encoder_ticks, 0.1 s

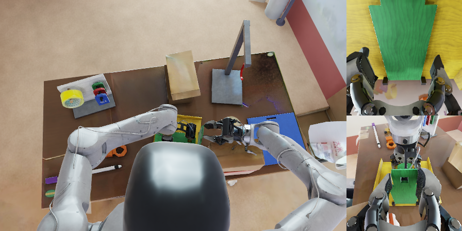R joints -6 -37 -24 -78 -48 -44 -43, 414 -112 185, 4 98 -19, 100 -4 0, 42. L joints 18 -79 3 -66 34 -32 -65, 419 38 17, 0 -4 -100, -100 2 0, 93. Camera 74 -3 1224, 35 2 -93, 10 -99 1
1980,1624,1772,1160,1502,1550,1558,42,2250,1151,2081,1298,2431,1687,1311,93

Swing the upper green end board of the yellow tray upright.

1980,1624,1772,1160,1502,1550,1558,31,2252,1150,2082,1298,2431,1687,1311,92
